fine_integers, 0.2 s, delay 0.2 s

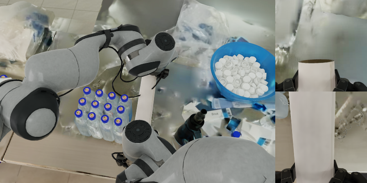R 260 -32 37, -4 1 -100, -3 -100 -1, 67. L 673 -39 41, 24 13 -96, -5 -99 -14, 67. Camera 55 -62 985, 49 6 -87, 12 -99 0
26046,-3206,3676,-31333,412,681,6727,67254,-3890,4141,-29822,942,-3625,6711

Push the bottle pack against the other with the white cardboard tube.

23644,-1289,4438,-30487,1277,239,2675,64918,-4690,4096,-29400,1615,-3736,2715
